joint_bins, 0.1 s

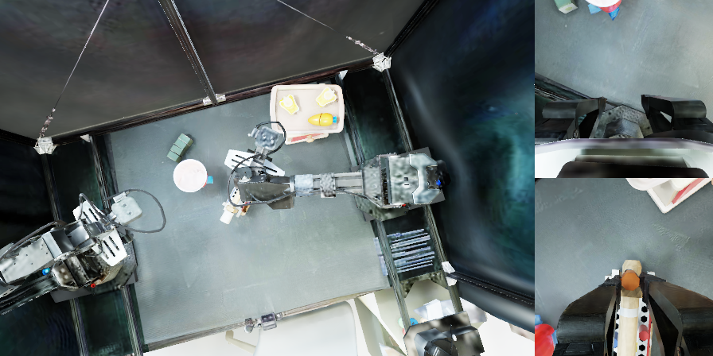R joints -12 14 -2 -28 87 121, 181 -96 177, 45 -23 -86, -60 -80 -10, 12. L joints 19 -32 27 1 89 -5, 74 279 253, 4 -9 -99, -92 -39 0, 39. Camera 41 -83 1002, 9 -3 -100, -25 -97 0

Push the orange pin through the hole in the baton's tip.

129 128 129 128 128 129 0 128 128 128 128 128 128 168
